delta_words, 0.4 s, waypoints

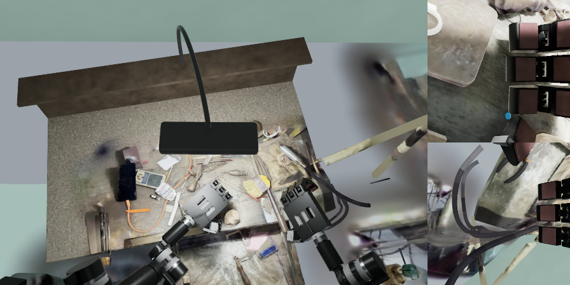R 319 1372 384, -52 80 30, 37 -11 92, 63, tips -26 91 162, -21 154 180, -26 178 157, -24 197 129. L 12 1448 410, 83 54 -13, -4 -17 -98, 5, tips -18 -101 154, -32 -101 124, -39 -121 101, -37 -138 75. Camera 1452, 0 90 43, 100 1 0

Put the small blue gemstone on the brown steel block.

R close 1t501500500i500500500m500500500r500500500 L left 6 up 1 near 10 tipaway 0 close 1t500500500i500501499m500500500
